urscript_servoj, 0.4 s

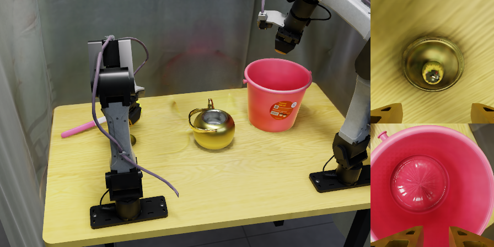R joints 22 89 105 -84 1 -38, 301 -193 280, 35 14 -93, 82 -52 23, 17. L joints -3 95 70 -65 0 35, 292 295 87, 0 0 -100, -61 -79 0, 50. Camera -731 306 852, 78 -16 -61, -20 -98 0
servoj([0.3793, 1.5474, 1.8277, -1.4672, 0.0098, -0.6644]) # right
rq_move(208) # right
servoj([-0.0536, 1.6639, 1.2224, -1.1306, 0.0073, 0.6094]) # left
rq_move(119) # left

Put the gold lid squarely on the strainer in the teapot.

rq_move(206) # right
servoj([-0.0468, 1.6695, 1.2070, -1.1246, 0.0047, 0.6100]) # left
